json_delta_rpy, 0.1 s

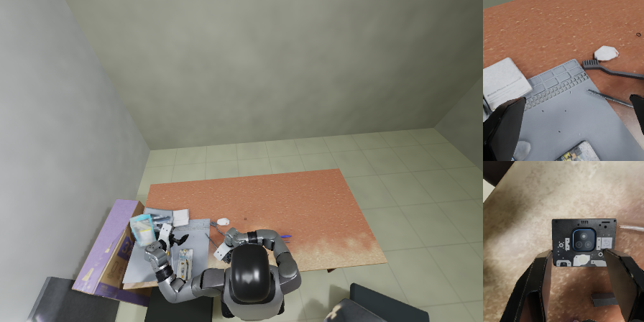R 159 112 56, -20 16 -97, 66 75 -1, 40. L 227 342 178, 70 -42 -58, -46 -88 8, 81. Camera -121 11 1121, 65 2 -76, 0 -100 -3

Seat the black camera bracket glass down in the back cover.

{"right": {"position": {"x": 0.1, "y": -0.1, "z": -1.3}, "grip": 0.50}}
